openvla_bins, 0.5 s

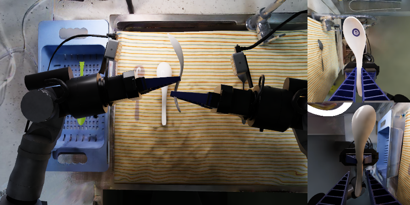R 45 -18 670, -97 -23 6, 5 4 100, 36. L 46 -50 675, 97 -24 -4, -5 -5 -100, 11. Camera 870, -5 -4 -100

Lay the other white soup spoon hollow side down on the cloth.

126 127 128 129 128 129 0 128 128 127 128 129 128 0
